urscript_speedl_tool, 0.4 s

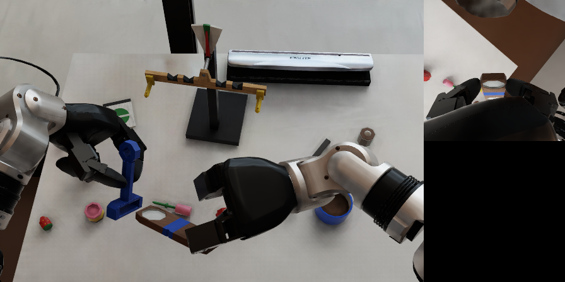R -32 561 193, -65 75 -16, -56 -60 -57, 34, tips -14 57 126, -14 98 124, -48 37 56. L -133 567 269, 62 22 -75, 50 63 60, 14, tips 20 75 120, 24 96 125, 51 43 48. Camera 708, -3 87 50, 100 4 0

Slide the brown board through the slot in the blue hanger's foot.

speedl(in_tool([0.002, 0.009, 0.005, -0.08, 0.04, -0.05]), a=5) # right
rq_move(205) # right
set_thumb([0.000, 0.000, 0.000]) # right
set_index([0.000, 0.000, 0.000]) # right
set_middle([0.000, 0.000, 0.000]) # right
speedl(in_tool([-0.001, -0.001, 0.000, 0.01, 0.00, 0.00]), a=5) # left
rq_move(255) # left
set_thumb([0.000, 0.000, 0.000]) # left
set_index([0.000, 0.000, 0.000]) # left
set_middle([0.000, 0.000, 0.000]) # left
